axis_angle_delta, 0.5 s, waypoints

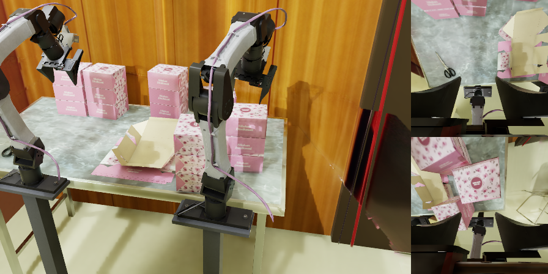R 242 -345 296, 44 7 -89, -6 -99 -11, 87. L 249 301 283, 52 -1 -86, -2 -100 0, 87. Camera -822 -501 760, 84 23 -50, 26 -97 0

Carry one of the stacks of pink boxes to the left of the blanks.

right position: -2.4 0.3 -1.7; rotation: 0.79 -0.18 -0.59 11.2; gripper: 6.4
left position: -2.6 -6.4 -3.5; rotation: 0.06 -0.81 -0.58 10.7; gripper: 8.2
